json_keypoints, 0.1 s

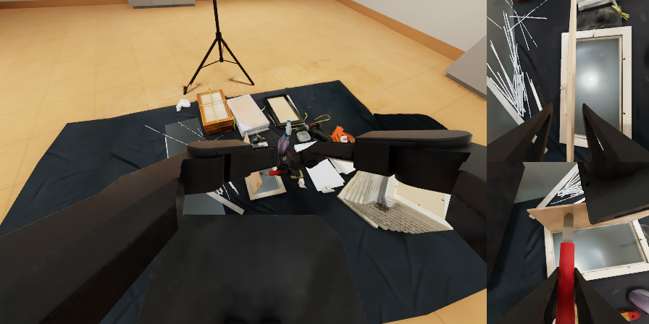R 522 -155 155, -4 60 -80, 100 6 0, 24. L 587 -24 151, 38 22 -90, 24 -96 -14, 44. Base. Camera 219 26 775, 50 0 -86, 0 -100 0
{"right": {"points": [526.0, -227.0, 250.8, 499.7, -156.2, 155.0, 543.3, -153.4, 155.0]}, "left": {"points": [541.5, -51.3, 258.3, 594.8, -55.1, 146.2, 579.5, 6.4, 155.1]}, "base": [0.0, 0.0, 0.000]}

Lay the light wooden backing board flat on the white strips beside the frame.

{"right": {"points": [525.9, -227.1, 250.7, 511.4, -155.4, 155.0, 531.4, -154.1, 155.0]}, "left": {"points": [541.5, -51.6, 258.4, 589.5, -34.2, 149.3, 584.7, -15.0, 152.1]}, "base": [0.0, 0.0, 0.001]}
